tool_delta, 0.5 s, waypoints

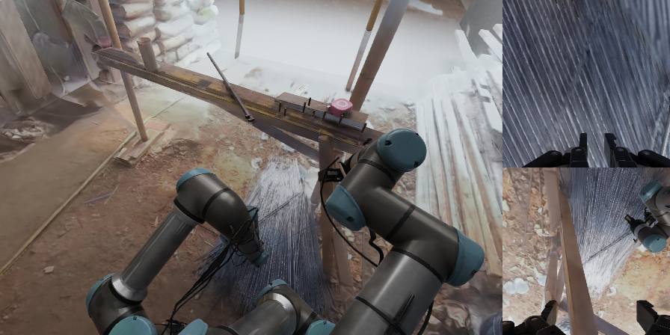R 267 554 461, 1 87 50, -100 1 0, 87. L 30 1244 582, 7 100 -1, -77 6 63, 22. Camera 1284, 1 74 67, 100 -2 0

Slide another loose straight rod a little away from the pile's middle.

R500500500500500500501 L650607502495498520499
